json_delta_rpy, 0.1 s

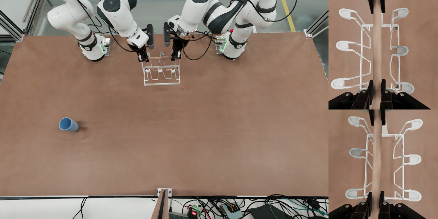R 271 -86 294, -4 26 -96, 100 6 -3, 16. L 266 64 298, 3 -26 -96, -100 -2 -2, 16. Camera 858 28 1057, -35 -2 -94, 0 100 -2

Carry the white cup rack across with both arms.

{"right": {"position": {"x": 0.1, "y": -22.6, "z": -1.5}, "grip": 0.00}, "left": {"position": {"x": 0.2, "y": -22.6, "z": -1.8}, "grip": 0.00}}
